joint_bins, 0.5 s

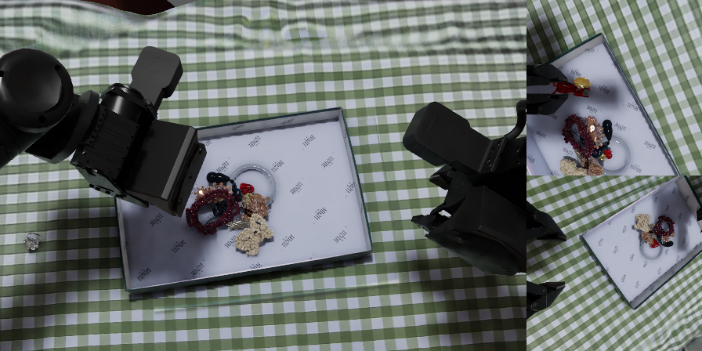R joints -28 -60 43 -131 -53 78 13, 348 -194 145, 17 30 -94, 87 -50 -1, 50. L joints -57 39 -78 -82 127 67 58, 407 167 74, 3 -1 -100, -40 -92 0, 15. Camera 158 27 904, 30 -2 -95, -6 -100 0

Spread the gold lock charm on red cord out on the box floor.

74 174 184 147 156 160 148 55 135 115 125 152 92 128 94 0
